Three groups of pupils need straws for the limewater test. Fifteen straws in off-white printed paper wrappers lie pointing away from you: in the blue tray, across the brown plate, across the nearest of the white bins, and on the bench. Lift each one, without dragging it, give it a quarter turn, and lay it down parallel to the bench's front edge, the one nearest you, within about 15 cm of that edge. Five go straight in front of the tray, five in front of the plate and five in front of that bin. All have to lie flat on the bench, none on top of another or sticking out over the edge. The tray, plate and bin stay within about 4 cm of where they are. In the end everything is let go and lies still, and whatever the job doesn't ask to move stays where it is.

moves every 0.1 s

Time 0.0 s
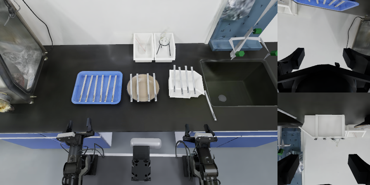C561 R573703312502527596400499502085 L420691316493508599402516492085

R499493502496500501460 L499496505492500501460
R498486505491499501460 L498491511485500502460
R496474512487499502460 L497482519480501503460
R495462519485499503474 L496472524481501504477
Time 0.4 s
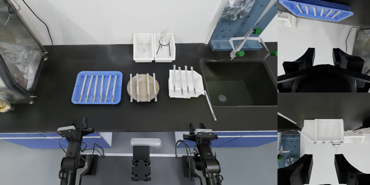C561 R572700314500539592400498501033 L419692319492528596401511488034

R495461527485499503487 L495473528483502503490
R495464531485499503500 L495476529484502503500
R495469531487499503500 L495479528486503502500
R494472533488499502500 L495481531487503501500
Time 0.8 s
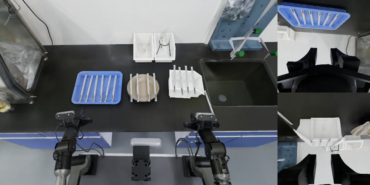C561 R570689323497554584400495500025 L418688328491548587401503488029

R494474536489500502500 L495482533488503500500
R494475538489501501500 L495482536488502500500
R497482525493501500500 L497483524493501499500
R497484526494501500500 L496486527493501500500
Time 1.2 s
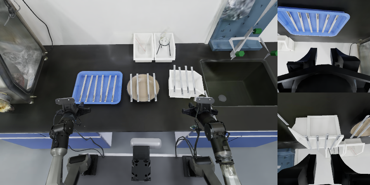C561 R568684335496565576400493501025 L415687338492561579400500490029

R496485530493500500500 L495488532491502499500
R495481537492500500500 L493487539489502500500
R494483537492501499500 L492489541489502500500
R493485536493501500500 L490492540489502501500
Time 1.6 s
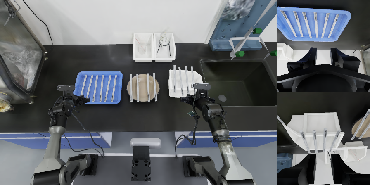C561 R566682348496573568400493502025 L413688351494573568400498493029

R494486532494501500500 L490493537490502500500
R495487532494501499500 L490494536490502500500
R494487532495501499500 L490495535490502500500
R496487525496502499500 L493492527493502500500
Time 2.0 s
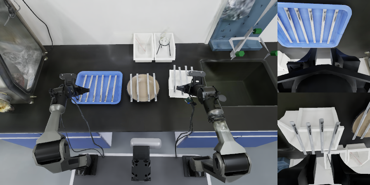C561 R563682361496579561400493503025 L409693365495583556400497495029

R495488525496502499500 L492493526493502500500
R495488526496502499500 L491494528493502500500
R497486517 L494489519496502500500
R497486516499501499500 L495490516496502500500
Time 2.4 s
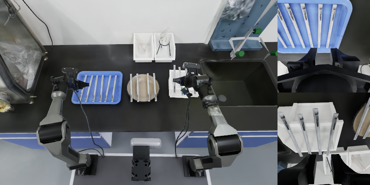C561 R561684370497583556400493505025 L405699374496588547400496498029

R497486518498501498500 L494490518496502500500
R496486521498502498500 L493491520495502500500
R496487519498502498500 L492492519495501500500
R496486516498502499500 L493491515495501500500
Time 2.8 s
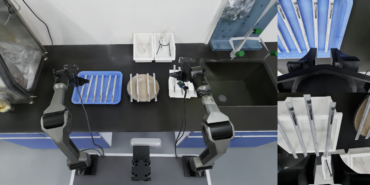C561 R558688381498586551400494506025 L402707383496592538400496500029

R497484514499502499500 L494488513496501500500
R498483512500502499500 L495486511497502500500
R498482510500502499500 L495484509498502500500
R499480507500502498500 L496482507498501500500
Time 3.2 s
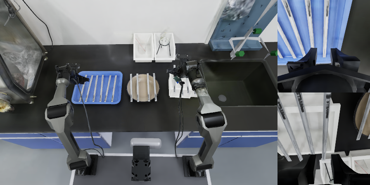C561 R555693389498589546400494507025 L399714389497595531400496502029

R499478505 L497479505498501500500
R502474499 L499473501
R503473497502502499500 L500471499
R503471497 L500469498501500500500
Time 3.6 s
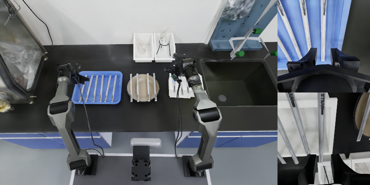C561 R553696392499590544400495508025 L397719392497596527400496503029

R503471497502502499500 L500468499
R503470494503501499500 L501466497
R503469493503501499500 L502466497502500500500
R503468494503501499500 L501466497502501500500
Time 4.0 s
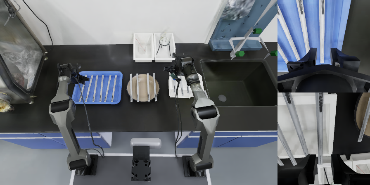C561 R553697394499591542400495508025 L397721393497597525400496503029

R503468495503501499500 L501467498501501500500
R503468494503502499500 L501466497
R504467491504502499500 L502463495
R505465490504501499500 L503460494
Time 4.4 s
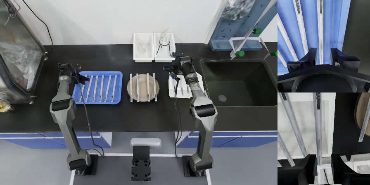C561 R552699396499591541401495509025 L396723394497597523400496504029

R506463489504501499500 L503459494503500500500
R506463489504501498500 L503458494503500500500
R505463489504501498500 L504459494504500500500
R505463489505501499500 L504462494504500500500
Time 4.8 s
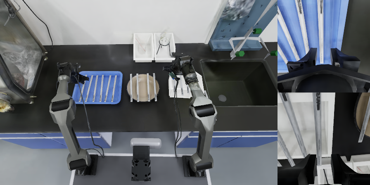C561 R552698395500591540400496509025 L396719393497597523400496504029

R505466490505501499500 L503470497504500500500
R503471493505501500500 L502482498
R502483496 L501492499
R501493498 L501497500
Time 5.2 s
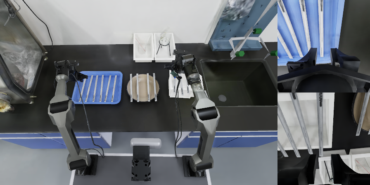C561 R553690393501590544401496510025 L396713393497597525400496504029

hold
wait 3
R500512501497500500500 L500512500497500500500
R500523501495500499500 L500525500495500499500
R500532501493500499500 L500535499493500499500
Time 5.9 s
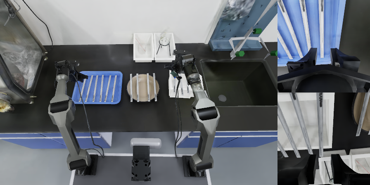C561 R553690393501590544401496510025 L396714393498597525400497504029

R500539501492500499500 L499542498492499499500
R500541501492500499500 L499541499492499499500
R500538502492500499500 L499539499493499499500
R500535503493500499500 L499536500494499499500
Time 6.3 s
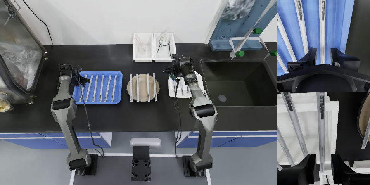C561 R553701393502593536400499510025 L397726392500599516400499504029

R500533502494500499500 L498533501495499500500
R500528502496500500500 L498527502497499500500
R500524502 L498523501
R500520501498500500475 L498517501499500501471
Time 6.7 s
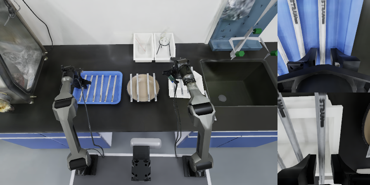C561 R553709393503595532400500510017 L396735392501599513400500504021

R500518500499500500475 L499516500499500501471
R501515499498500500490 L500514497498500500486
R501514499 L500512496498500500493
R501503498 L500496496498500500494
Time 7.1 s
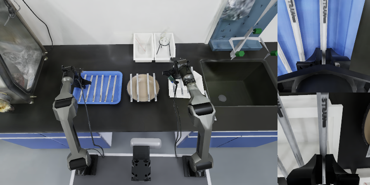C561 R553709394503594533400499510004 L396735393500599514400500504007

R501490498 L500481496499500501494
R502481498500500500497 L500468495501500501494
R502475497503500501497 L500457495505500502494
R501483497 L500469496504500502494
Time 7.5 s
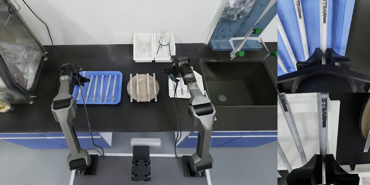C561 R553705394503594534401499510004 L396727393500599516400499504007

R501490497 L500486497
R501497498 L500501496
R501501498 L500506495
R501501498 L500506495
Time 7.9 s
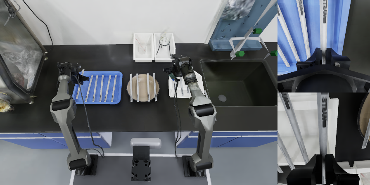C561 R553702394502593536401498510004 L396722393499598519400498504007

R501501498 L500505496
R501501498 L499504497
L499503498
L500503498
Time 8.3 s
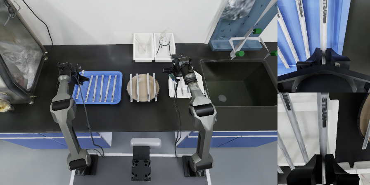C561 R553702393502593536400499510004 L396723392499598518400498504007

L500502499
L500502499
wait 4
R495498492500493499497 L504501491500493499494
R490497484500486499497 L507502482499486499494
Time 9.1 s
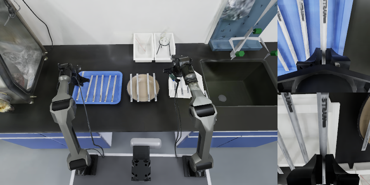C561 R553702392501594534400499506004 L397725389499599515400499500007

R482500475500483499497 L510500476501483499494
R475504471501482500497 L513496477503484500494
R473507473501484500497 L513495480503487500494
R471511473501485500497 L513496481503488500494
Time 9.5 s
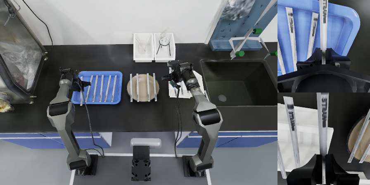C561 R548702381496594533401500489004 L400725380497599514402499481007

R470514472501485500497 L512498480503488500494
R470516470501486500497 L513499479502488500494
R470517469501485500497 L513500479502488500494
R471518469501485500497 L513501478502488500494
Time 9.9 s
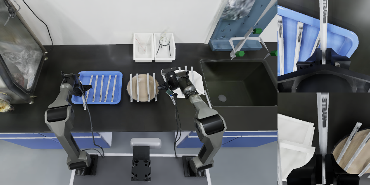C561 R541705370491594532404501473004 L403724371495599513406500467007

R471519470501485501497 L512502478501487500494
R470521470500486501497 L512503477501487500494
R470522469500486501497 L512504477501487500494
R471523469500486500497 L512505477501488500494
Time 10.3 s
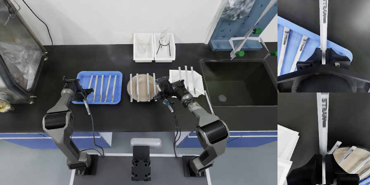C561 R533709359486594531409501458004 L407724362493599513412500452007

R472523469500485500497 L513506476500487500494
R472524469499484500497 L513506473500487500494
R475522473499486500497 L512507477500488500494
R474522472499485500497 L512508474499487500494
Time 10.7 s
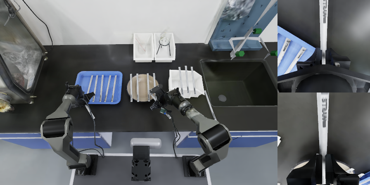C561 R526714349482594529417501444004 L411724353492599512420501440006

R473524470499483500497 L514509471499485500494
R479521477499487500497 L511509477499489500494
R479521477498486500497 L511509475498488500494
R477522473498483499497 L512510471498486500494
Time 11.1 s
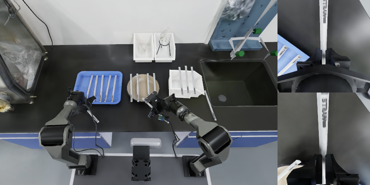C561 R520718340477594525429502430004 L415724343490599511432502426006

R476524470498480499497 L514512467498483500494
R476524469498479499497 L514513466497481500494
R478523471498480499497 L513513469497481500494
R479523473498480499497 L511514470497481500494
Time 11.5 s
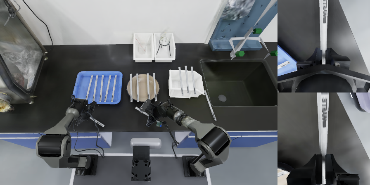C561 R513722331473594519448502415004 L419725332489599509451502413006

R482523475498480499497 L510515472496482500494
R483523476498479498497 L509515473496482500494
R484524476497480498497 L508516475495481500494
R486526477496480497497 L508517476495481500494
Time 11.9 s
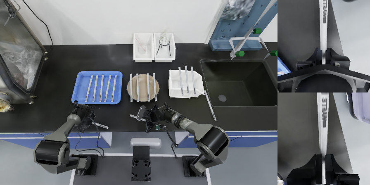C561 R508724325468594514470504405004 L423727324489599507472503404006

R488528479496480497497 L506519478495481500494
R490528480496481497497 L505519480495482500494
R493525484496486497497 L503517485495488501494
R495525487496488497497 L502517489495490501494
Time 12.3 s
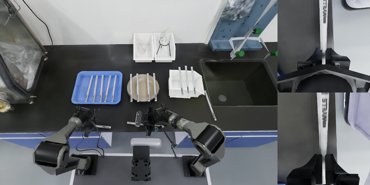C561 R505728321467594507490504401004 L424730320489599505491504400006

R497525489495490497497 L501518490494491501494
R498525490495490497497 L500519491494491501494
R499522491495493497497 L499518491493494501494
R499522493495497497497 L499519491493498501494
